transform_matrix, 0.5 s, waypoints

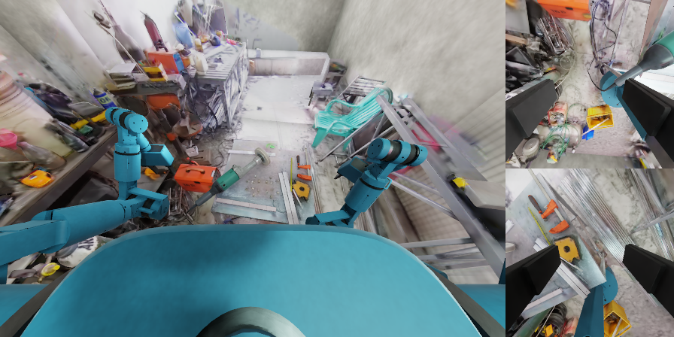R 394 -422 236, 29 -3 -96, -64 -75 -18, 72. L 459 426 236, 0 1 -100, -1 -100 -1, 72. Base. Camera 63 -1 796, 59 0 -81, 0 -100 0
right matrix: 0.707 -0.643 0.293 0.394 -0.666 -0.745 -0.028 -0.422 0.237 -0.175 -0.956 0.236; gripper: 0.072
left matrix: 1.000 -0.007 0.001 0.459 -0.007 -1.000 0.008 0.426 0.001 -0.008 -1.000 0.236; gripper: 0.072
base: 0.000 0.000 0.000

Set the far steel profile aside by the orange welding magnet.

right matrix: 0.708 -0.642 0.294 0.394 -0.665 -0.746 -0.028 -0.421 0.238 -0.176 -0.955 0.237
left matrix: 1.000 -0.007 0.002 0.460 -0.007 -1.000 0.007 0.426 0.002 -0.007 -1.000 0.237
base: 0.021 0.003 0.049
